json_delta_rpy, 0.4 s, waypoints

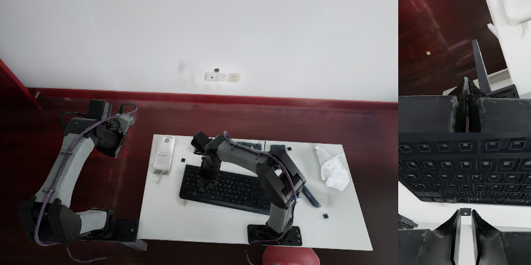R 170 -38 49, -15 16 -98, -25 -96 -12, 14. L 240 286 180, 30 -15 -94, -44 -90 1, 0. Camera -135 -7 988, 51 -1 -86, 3 -100 2

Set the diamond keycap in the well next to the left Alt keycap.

{"right": {"position": {"x": -10.3, "y": 15.7, "z": -3.7}, "rotation": {"roll": 4.5, "pitch": -1.0, "yaw": 4.4}, "grip": 0.10}, "left": {"rotation": {"roll": 0.1, "pitch": -0.1, "yaw": -0.1}}}
